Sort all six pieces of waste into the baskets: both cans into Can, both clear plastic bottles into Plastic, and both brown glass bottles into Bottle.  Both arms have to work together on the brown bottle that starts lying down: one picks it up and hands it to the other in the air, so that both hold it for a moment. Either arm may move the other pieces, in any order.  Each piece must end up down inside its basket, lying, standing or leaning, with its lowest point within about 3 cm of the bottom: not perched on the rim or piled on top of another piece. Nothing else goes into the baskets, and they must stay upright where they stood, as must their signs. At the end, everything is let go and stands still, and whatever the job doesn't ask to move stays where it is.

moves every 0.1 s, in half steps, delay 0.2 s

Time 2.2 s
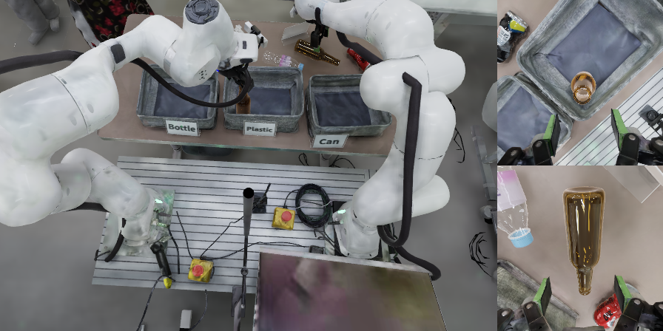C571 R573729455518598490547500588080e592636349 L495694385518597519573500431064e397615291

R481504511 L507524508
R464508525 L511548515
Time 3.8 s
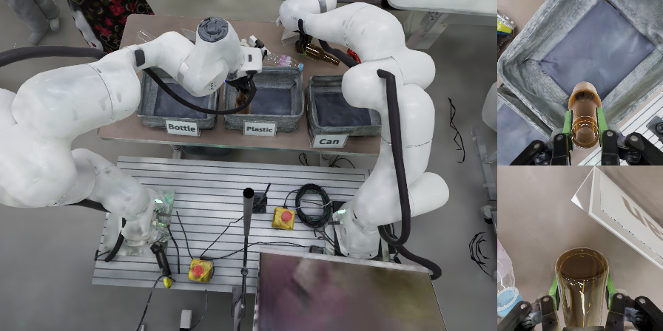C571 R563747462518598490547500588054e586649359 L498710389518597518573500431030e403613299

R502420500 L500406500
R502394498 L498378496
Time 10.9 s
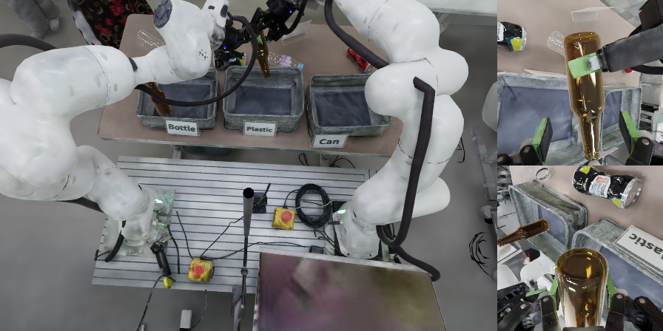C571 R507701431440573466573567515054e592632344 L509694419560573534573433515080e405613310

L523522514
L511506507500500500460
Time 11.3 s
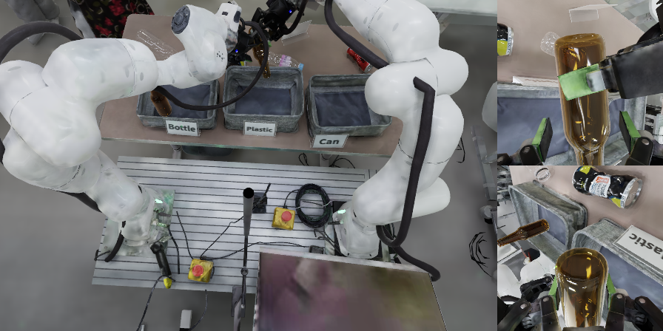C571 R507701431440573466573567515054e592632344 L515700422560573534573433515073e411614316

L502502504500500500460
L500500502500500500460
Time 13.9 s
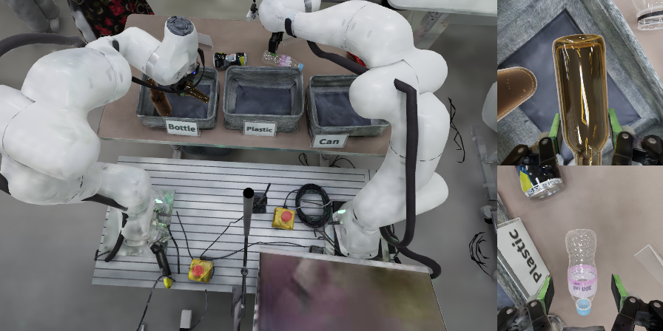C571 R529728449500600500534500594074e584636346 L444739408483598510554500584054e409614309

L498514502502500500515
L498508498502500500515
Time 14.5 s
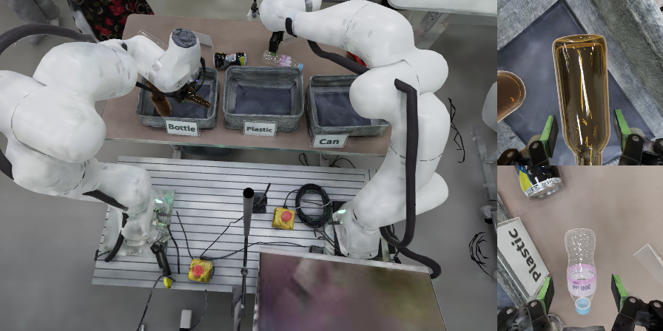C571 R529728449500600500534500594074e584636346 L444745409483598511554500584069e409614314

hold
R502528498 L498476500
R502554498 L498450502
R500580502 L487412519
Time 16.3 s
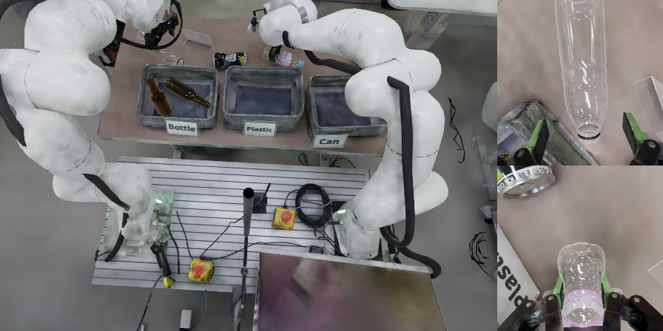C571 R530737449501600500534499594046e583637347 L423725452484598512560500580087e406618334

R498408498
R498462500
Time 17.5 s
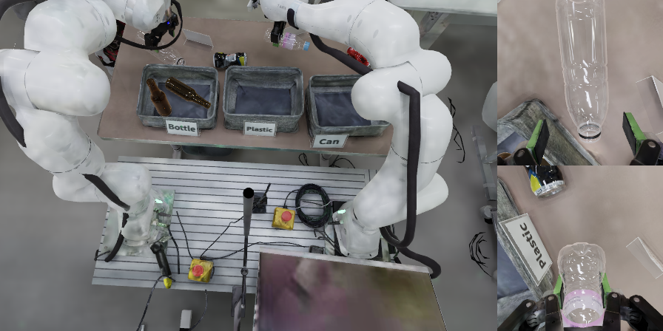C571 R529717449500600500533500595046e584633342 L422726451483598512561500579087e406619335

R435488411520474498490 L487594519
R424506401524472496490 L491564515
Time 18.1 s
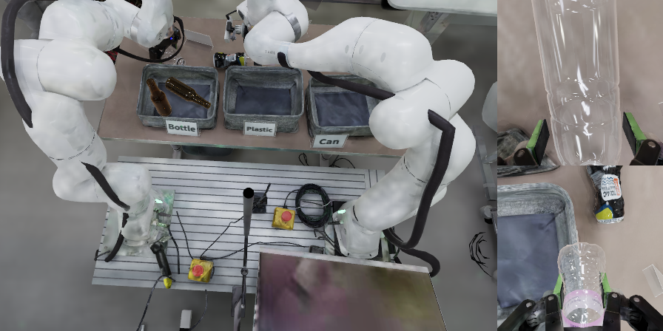C571 R507715422499598520505480598046e585621323 L420745454484598512562501579084e405623345

R471606466510490497490 L500504504500500500460
R487600491506496500490 L500504502500500500460
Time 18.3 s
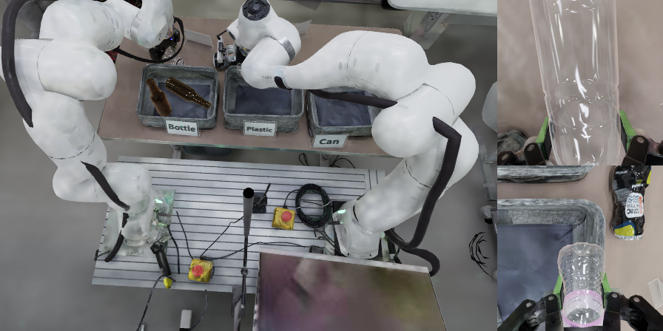C571 R502728414499597525498475597046e583622322 L420745454484598512562500579071e405623345

R492586499 L500504502500500500460
R498550502 L502480502500500500460
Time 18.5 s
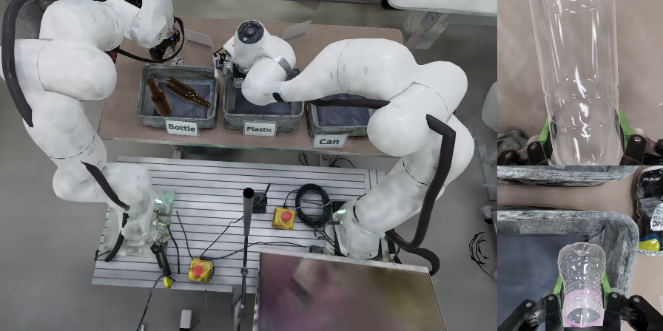C571 R501737413499597526496474596046e581623324 L420745454484598512562500579071e405623345

R500530504 L500456502
R498512502502498500514 L502404500
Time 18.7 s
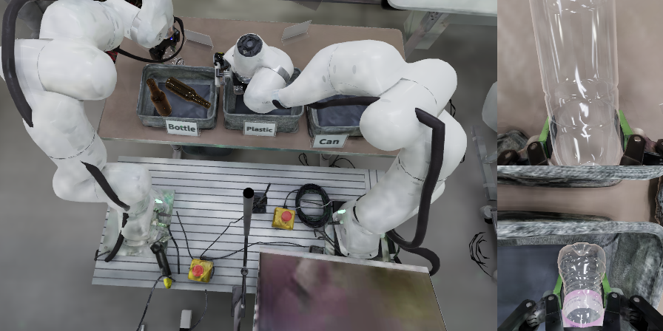C571 R501743413499596526497474596046e580625327 L420745455483598513562500579071e405623345

R500506502502498500511 L502372498
R498502502502500500511 L504380498
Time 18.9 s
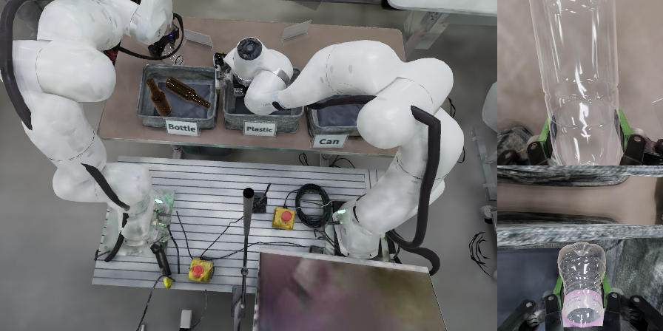C571 R501745413499596526496473596046e579625328 L420736455483598513562500579071e405621341

R500502502502500500505 L502408498
L502464500
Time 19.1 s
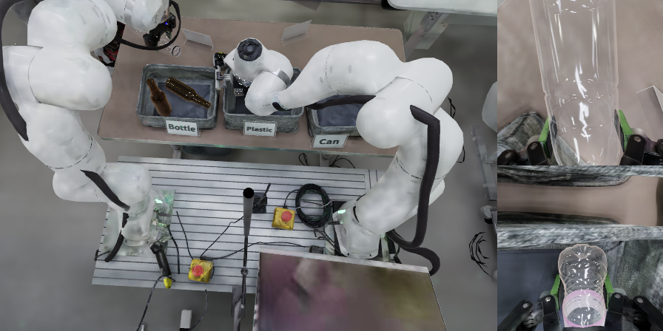C571 R501745413499596527496473596057e579625328 L420721455483598513562500579071e405619336

L502490500
L504506500
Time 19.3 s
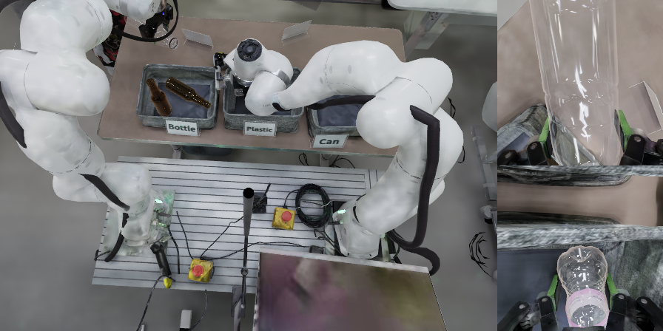C571 R501745413499596527496473596057e579625328 L420716455483598513562501579071e405618334

L504502502
hold
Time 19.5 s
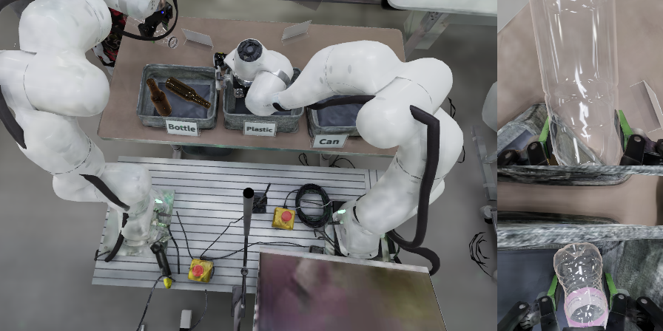C571 R501745413499596527496473596057e579626328 L420717455483598512562501579071e405618334

hold
hold
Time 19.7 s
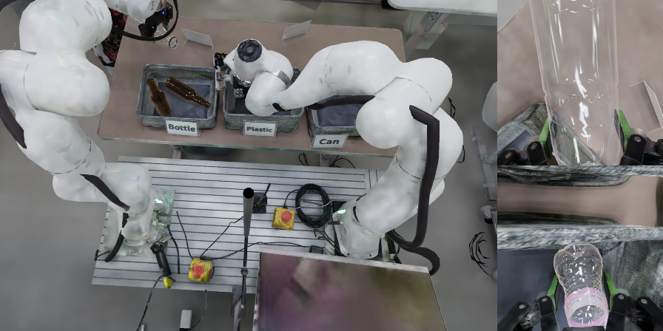C571 R501745413499596527496473596057e579626328 L420717455483598512562501579071e405618334

hold
hold
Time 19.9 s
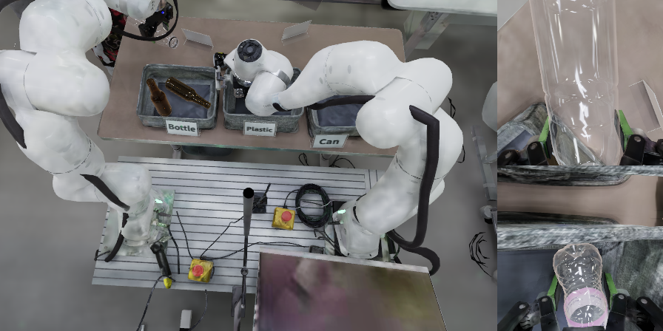C571 R501745413498596528496472596057e579625327 L421717455484598512561500579071e405618334

hold
R503468492 L527498484500496500490
R509438485500502500500 L556498468498492500490
R545408491496512502500 L590496441496486500490
R576404502492518505500 L603494432496482500490
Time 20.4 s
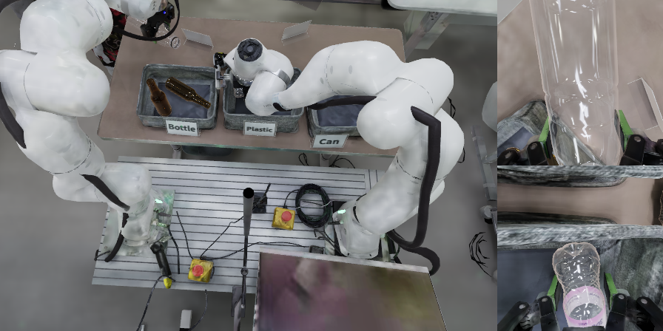C571 R501739412498596528497472596057e581623324 L426717452484598511560501580071e406618333

R604424524490522507516 L609494428496482500490
R609442530490526507516 L607496430494480500490
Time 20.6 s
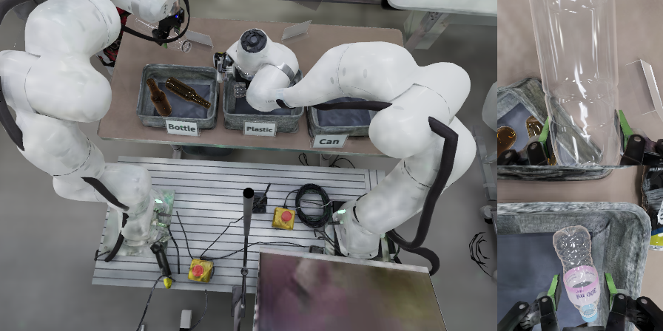C571 R509729413499596527504473596057e586620318 L437716445483598509554502584071e408617330

R611460536490528507514 L605496432494480502490
R611464540490528507506 L605494436496482502490
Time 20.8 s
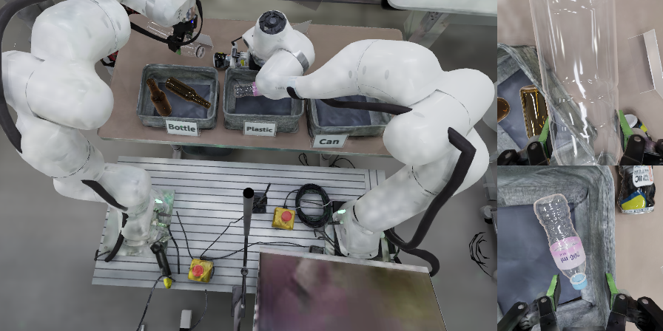C571 R524721418499597523518477596070e591617314 L452716435482598505546504588071e411617329

R613468539490526505500 L609494435496482502490
R611470542490528505500 L607496434494480502490
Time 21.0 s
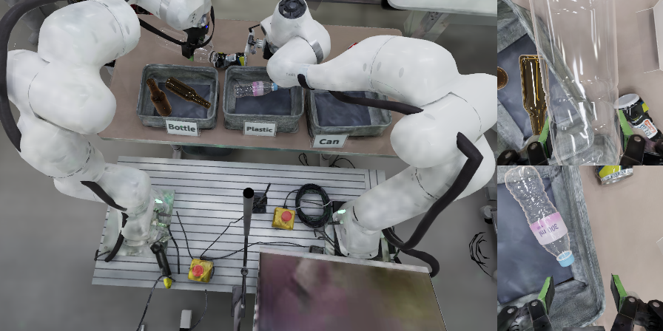C571 R533718421499598521527480594073e594616312 L461715430482598503542505591071e412617328

R614480543490530507500 L607496436494480502490
R614488543490528507500 L609496435496482502490
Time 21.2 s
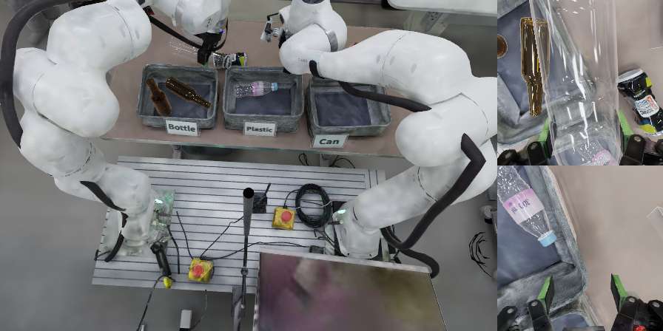C571 R549715427500598517540484590073e597616312 L476715421481598499534507594071e416618330

R616500543490528505500 L607496434496482502490
R612506546488528505500 L607494434494482504490
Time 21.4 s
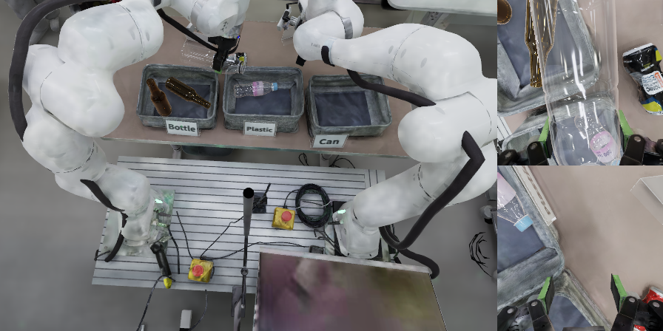C571 R562714432500599514551488585073e598616314 L488714414481598497527509596071e419619331

R610516546490530505500 L609496435494482504490
R610522546490528503500 L610496437496480504490
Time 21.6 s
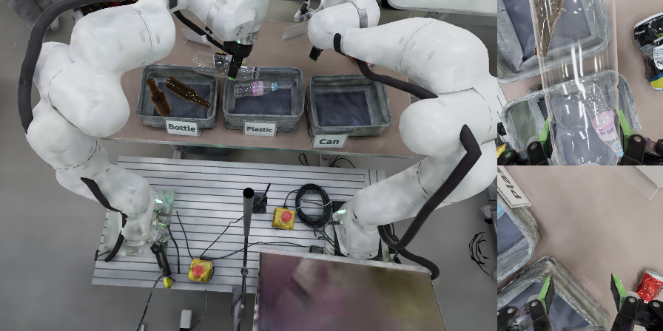C571 R572715436500599512558491581073e599617317 L496714408480598494523510597071e422621333

R610530546490528503500 L606512438496482504490
R608530548490530503500 L600526440496482504490
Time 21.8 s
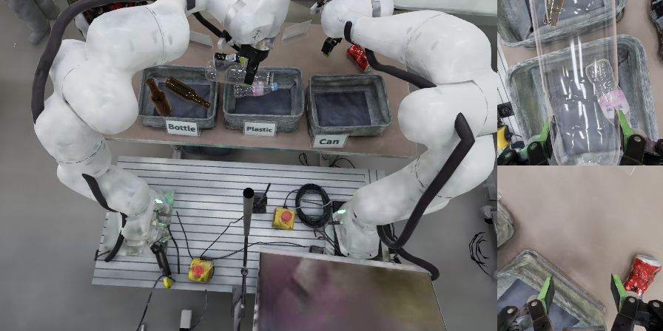C571 R587718442500600508569494572073e601619323 L511714399480597491514512598071e428624337

R610530548492530503500 L565576463498488504490
R608530546492528503500 L533612485498494504490
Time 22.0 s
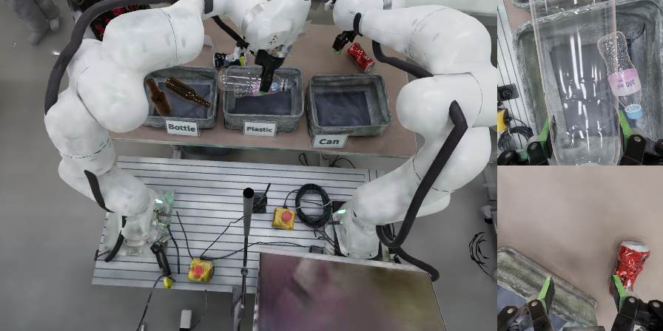C571 R597721446501600505575496566073e602621327 L519717394479597488509514599071e432627340

R587524537492522503500 L506618502
R569518531494518502500 L500600504
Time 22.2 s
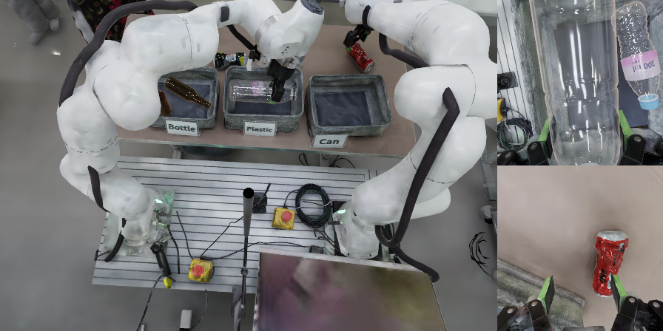C571 R612726451501600502584498555073e605625335 L523732392478597486506516599071e437632344

R525506516496508502500 L498558502
R502498504 L498536500
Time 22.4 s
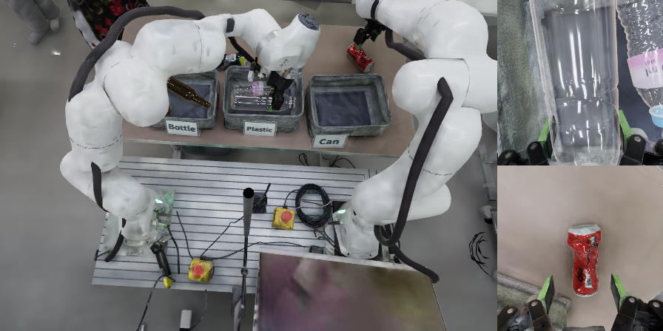C571 R617727454501600501586499551073e606627338 L523739392478597486506516599071e438634346

R490496497 L498516502504500500514
R494496498 L498510502502500500511
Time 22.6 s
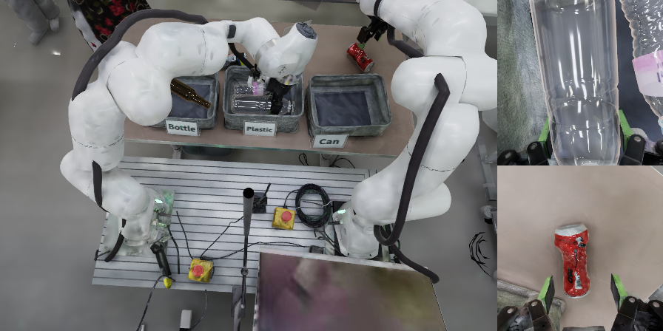C571 R618727455501600500586500550073e606628340 L523743392478597486506515599071e439634346

L498504502502502500511
L498502502502502502505
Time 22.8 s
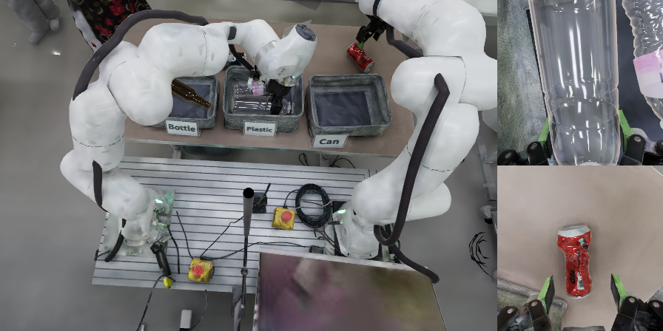C571 R618727454500600500587500550073e606628340 L523744392479597487506515599077e439635346

hold
hold
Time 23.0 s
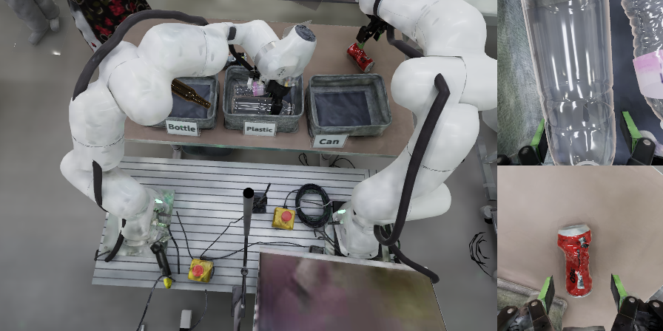C571 R618727454500600500586500550073e606628340 L523744392479597487507515599082e439635346

hold
hold
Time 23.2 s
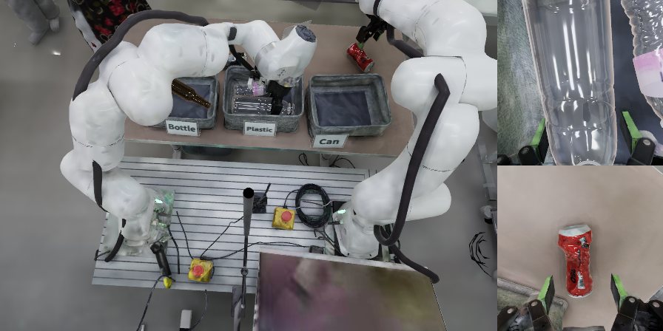C571 R618727454500600500586500550073e606628340 L523744392478597487507514599082e439635346

hold
hold
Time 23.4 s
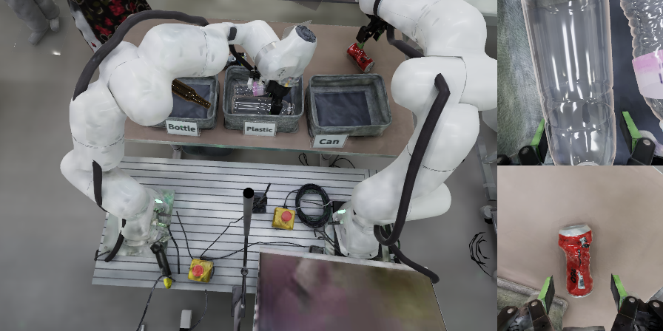C571 R618727454500600500586500550073e606628340 L523744392478597488507514599082e439635346

hold
hold
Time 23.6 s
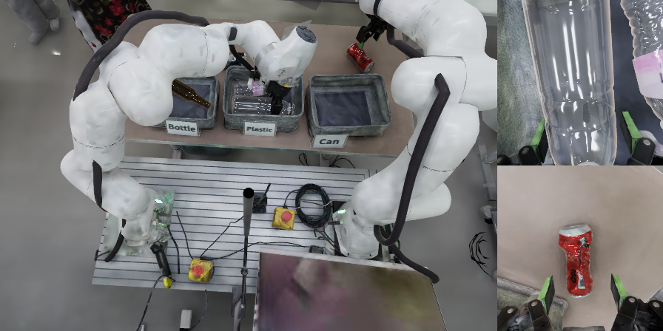C571 R617727454500600500586500550073e606628340 L523744392478597488507514599082e439634346

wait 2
R500528494500496500500 L498468506
R497556488500492500500 L499438512
R497584492502492500500 L485402535498498500500
R498586498 L472394554
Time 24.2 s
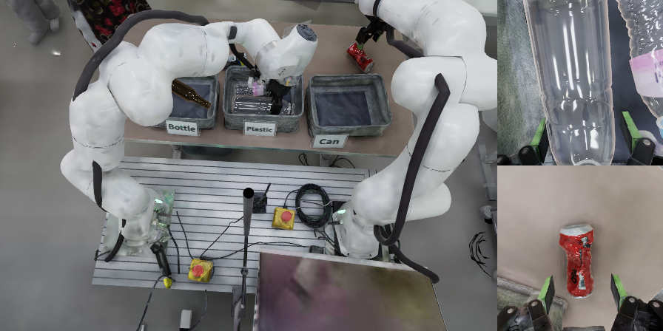C571 R617732453500600499585501553073e606628341 L523739393478597489507513599082e439633345

R500558500 L454420584496498498500
R500534502 L445446596498496498500
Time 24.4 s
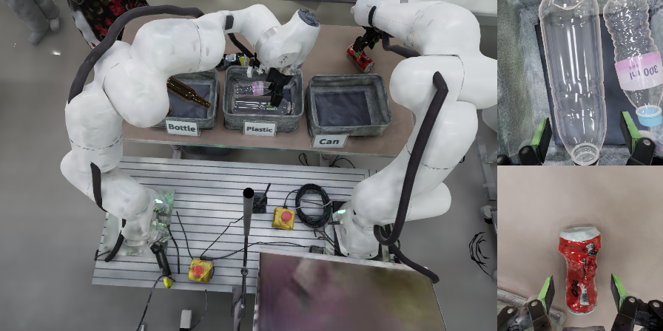C571 R617741452500600500584500554073e606630343 L520727399478597488506514599082e437632345

R500512502500500500460 L438478603498496498490
R500510500500500500460 L438490605496496500490
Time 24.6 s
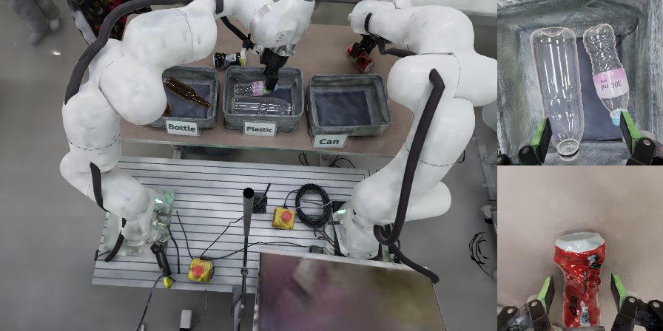C571 R617745452500600500584500554073e606631344 L514721410478597487504514599082e435632347

R500506502502500500460 L438500605496496500493
R500502502502500500460 L438502609
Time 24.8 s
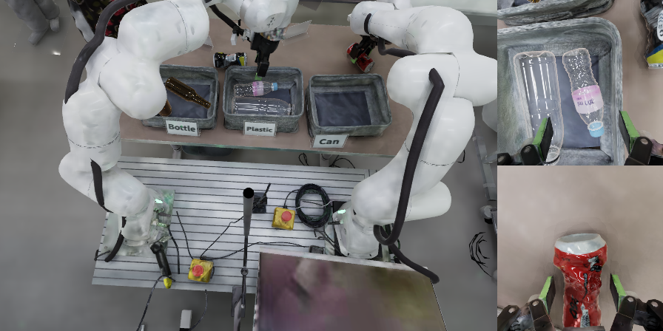C571 R617746452500600499584500554057e606631344 L505720424479597486502515599071e434635352

R500502500500500500460 L434508607500498500500
R500502498500500500460 L434514605498496500500
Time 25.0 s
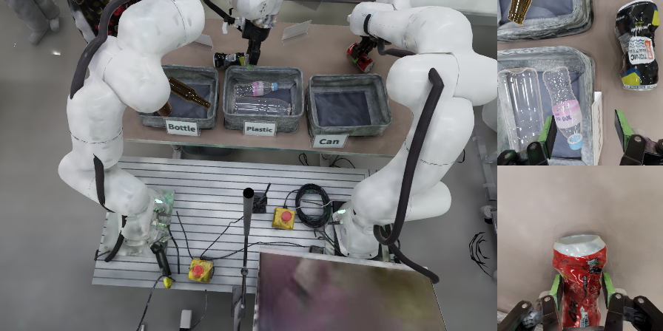C571 R617746453500600500584500554044e606631345 L500720433479597485501515599071e433638355

R500482498500500500460 L453532574
R500462498500500500460 L469544546
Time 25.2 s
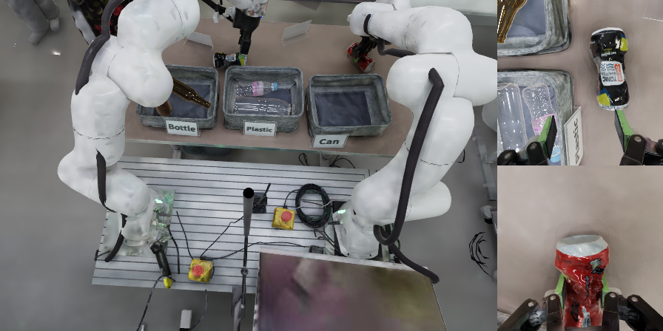C571 R617746453500600500584500554042e606631344 L492722444479597485499515599071e433643360

R500422498500500500460 L491526513
R502398500 L498504502
